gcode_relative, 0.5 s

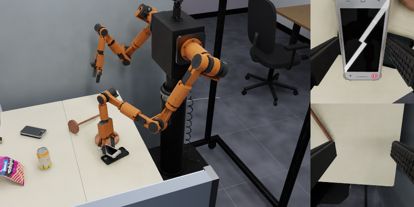R 378 -390 197, 26 4 -96, 1 -100 -4, 72. L 456 145 56, -1 6 -100, -85 -53 -2, 62. Base. Camera 754 1530 1319, -32 -76 -56, -92 38 0

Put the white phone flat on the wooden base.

T2 G91 G1 X-1.3 Y-8.1 Z0.7 A0.0 B0.1 C2.5 S47.0
